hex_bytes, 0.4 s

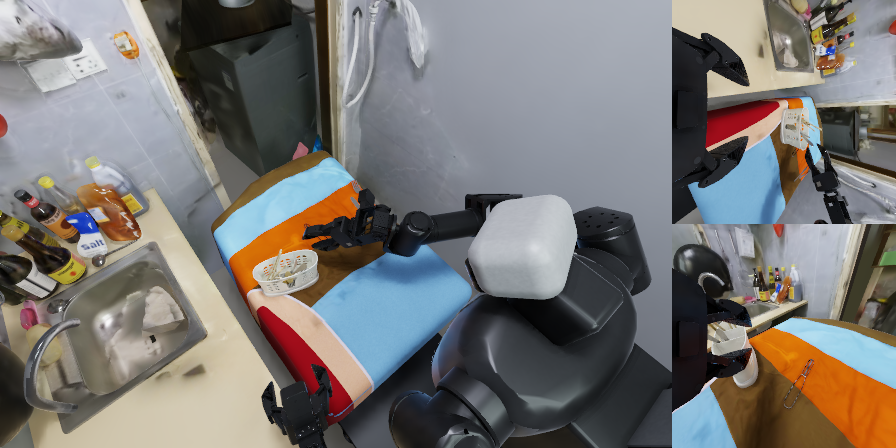R -84 883 519, -78 61 14, 60 79 -13, 42. L -107 853 144, -31 60 74, 92 1 38, 92. Camera 1032, 0 83 55, 100 0 0

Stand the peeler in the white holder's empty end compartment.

950A6E8B16EA9822419A4800800800800800800000
